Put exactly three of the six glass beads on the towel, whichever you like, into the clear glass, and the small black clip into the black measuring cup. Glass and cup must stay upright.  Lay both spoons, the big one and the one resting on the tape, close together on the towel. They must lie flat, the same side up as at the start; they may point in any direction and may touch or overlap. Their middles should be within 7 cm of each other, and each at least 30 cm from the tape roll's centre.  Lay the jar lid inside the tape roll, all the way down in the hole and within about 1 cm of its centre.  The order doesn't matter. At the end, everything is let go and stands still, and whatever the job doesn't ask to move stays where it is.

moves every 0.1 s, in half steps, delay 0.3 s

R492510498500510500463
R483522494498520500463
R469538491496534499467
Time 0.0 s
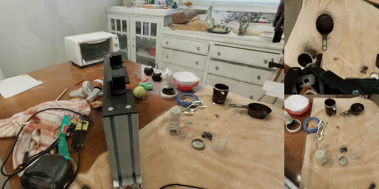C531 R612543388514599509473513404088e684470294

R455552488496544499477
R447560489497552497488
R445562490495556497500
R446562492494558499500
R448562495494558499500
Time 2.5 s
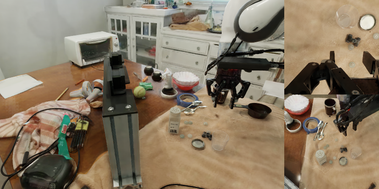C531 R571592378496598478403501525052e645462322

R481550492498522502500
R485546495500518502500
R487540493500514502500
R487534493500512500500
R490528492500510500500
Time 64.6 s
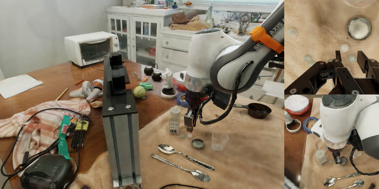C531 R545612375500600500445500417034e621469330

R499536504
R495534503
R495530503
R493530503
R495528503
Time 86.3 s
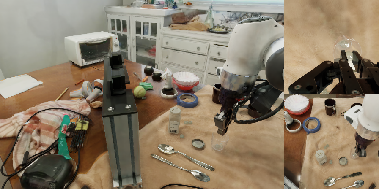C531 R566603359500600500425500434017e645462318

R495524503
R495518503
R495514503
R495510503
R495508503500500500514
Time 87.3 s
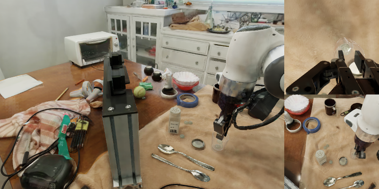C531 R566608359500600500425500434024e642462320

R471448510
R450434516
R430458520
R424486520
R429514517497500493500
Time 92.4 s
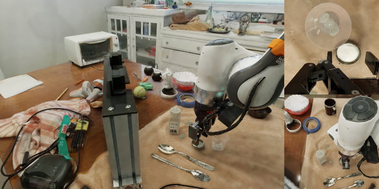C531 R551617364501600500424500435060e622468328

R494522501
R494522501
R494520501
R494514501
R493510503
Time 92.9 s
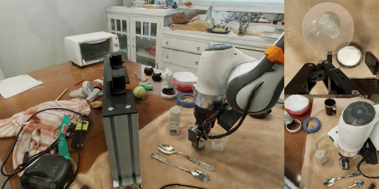C531 R551621364501600500424500435060e620469329

R493506503
R493504503
R495504503
R495504503
R496504501
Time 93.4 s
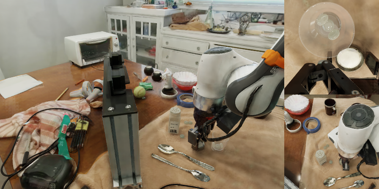C531 R551622364501600500424500435060e619470330

R498504502
R498504502
R498504502
R498504502
R498502502
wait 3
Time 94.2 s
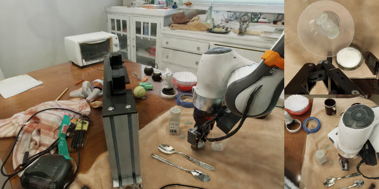C531 R550622364500600500424500434060e618470330

hold
R500500500500498500460
R500502500500500500460
R500502500500500500460
R500500500500500500460
R500502500500500500460
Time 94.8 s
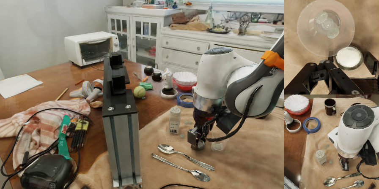C531 R550623364500600500425500434056e618470330

R500502500500500500460
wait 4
R500474502
R502448502
R505420534
R513396560
R520408586
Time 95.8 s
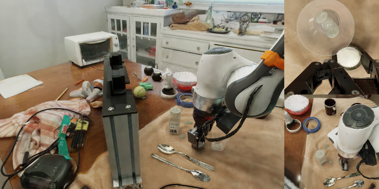C531 R550622364499600500425500434045e619470330

R526432598
R528460598
R525480565497500495490
R519490563497500495490
R516496569497500493490
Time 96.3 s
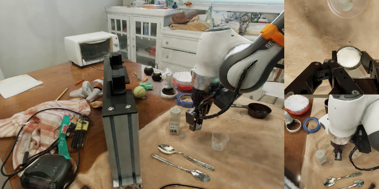C531 R550610377498600501425499434045e625467329

R515498583497500493490
R512498568497500493490
R512498574497500495490
R512498576495500495490
R513496589495500495490
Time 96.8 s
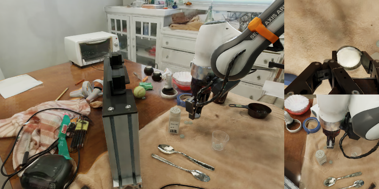C531 R552608391498600502425499434045e625468333

R513496570497500495490
R512496574
R512498574497500495490
R512496585497500495490
R512496568495500495490
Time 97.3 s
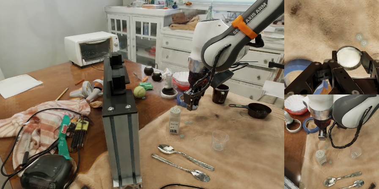C531 R554609405498600501425499434045e622471339

R512496574495500495490
R512496576497500495490
R511496580
R511496570497500495490
R510504559495500495490
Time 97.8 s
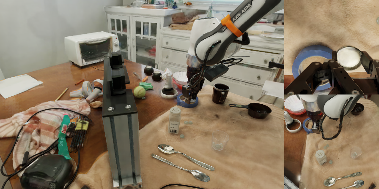C531 R555609418498600501425499434045e619475345

R508510547495500495490
R508514541497500495490
R507514534
R506510528
R507506524
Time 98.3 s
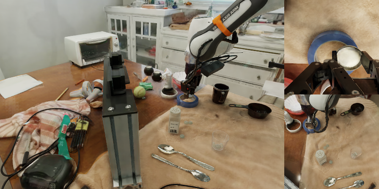C531 R556610429498600501425499434045e617479350

R507502522
R508500520
R510500521
R509500516
R510498512
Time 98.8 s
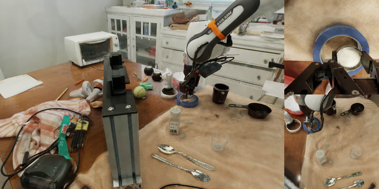C531 R556613435498600501425500434045e615482353

R508494508
R507492504
R508490502
R508490500495502497490
R508492500495502497490
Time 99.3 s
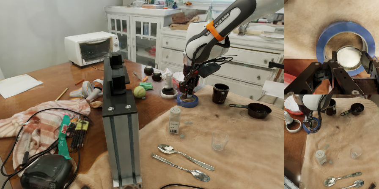C531 R556614437498600502425500434045e614484355

R508492502
R508494502
R508496502
R508496502
R506496501
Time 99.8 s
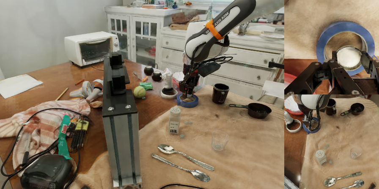C531 R557614437499600500425499434045e614484355

R504496501
R504496501
R504496501
R504496501
R504498501
hold
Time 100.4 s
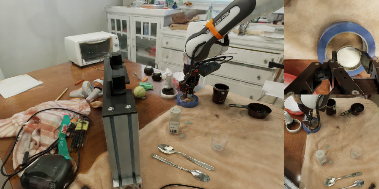C531 R557614437499600500425499434045e614484355

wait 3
R500506498
R500512498
R503518497
R503522497
R502518498
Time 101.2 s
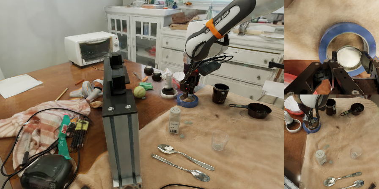C531 R558614437500600499425499434045e614484355

R500512500
R497506503
R497502503
R497500505504500501514
R497500505504500501510
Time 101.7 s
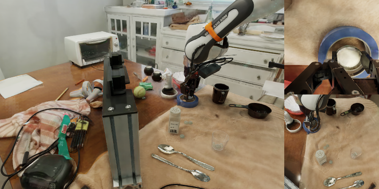C531 R558616436501600498425499434045e614485356

R497500505504500501510
R497500505
R497500503
R497500503
R498482502
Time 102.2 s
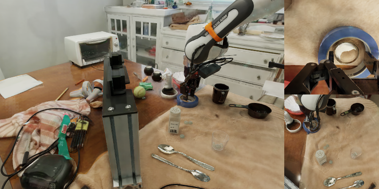C531 R558616436501600498425499434055e614485356

R500462500
R503428497
R508398490
R520376476
R530366468
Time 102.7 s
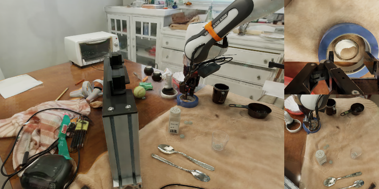C531 R557615438500600499425499434055e614484355

R530400468
R529440470
R527478471
R524498475
R517502479
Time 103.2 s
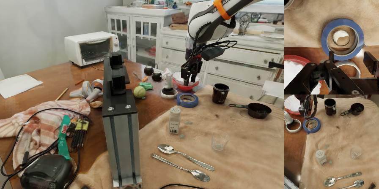C531 R557596437498600500425499434055e619477350

R511498486
R510494490
R510492492
R510492492
R508492492
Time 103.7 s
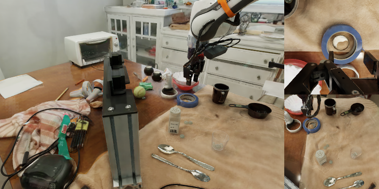C531 R559595435499600499425499433055e621476348

R508492492
R508492493
R506494493
R506494493
R506496493
R506496493
R505494495
R505494495
R505494495
R505494495
R505494495
R505494495
R505496495
R503496495
R503498497
